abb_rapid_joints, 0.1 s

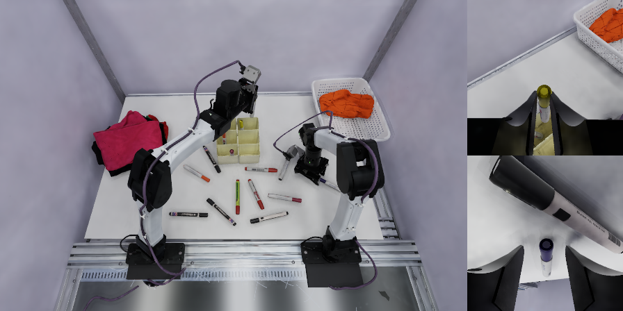R joints 7 111 69 -55 8 -48, 289 -312 18, -10 -15 -98, 83 -55 0, 47. L joints -37 112 97 2 -2 2, 487 -45 288, 81 -55 -21, -57 -82 -3, 14. Camera -160 16 970, 51 1 -86, 0 -100 -2
T_ROB_R: MoveAbsJ [7.5,111.1,68.6,-54.8,7.8,-48.1], vmax, fine, tool0;
T_ROB_R: g_MoveTo 47.2;
T_ROB_L: MoveAbsJ [-36.6,111.7,97.5,1.6,-2.5,1.9], vmax, fine, tool0;
T_ROB_L: g_MoveTo 14.0;

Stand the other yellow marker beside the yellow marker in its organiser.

T_ROB_R: g_MoveTo 47.5;
T_ROB_L: MoveAbsJ [-36.6,111.9,95.2,3.3,-2.5,2.2], vmax, fine, tool0;
T_ROB_L: g_MoveTo 0.0;
